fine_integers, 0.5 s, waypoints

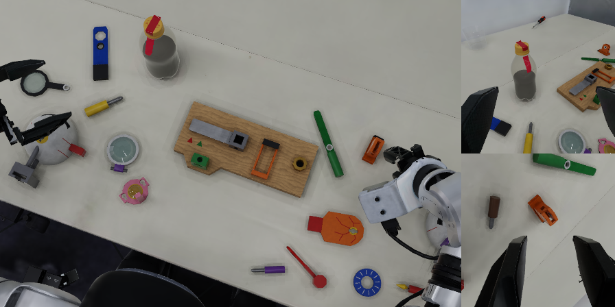R 355 -224 107, 36 29 -88, 59 67 46, 36. L 278 272 198, 72 -66 -21, -68 -74 1, 82. Camera 84 -55 941, 24 8 -97, 31 -95 0
35455,-22410,10663,10268,26425,6112,3642,27799,27158,19799,19961,-7624,16034,8160

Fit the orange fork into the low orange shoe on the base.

38181,-20541,7478,3425,26557,449,3553,27801,27164,19790,19961,-7615,16047,8160
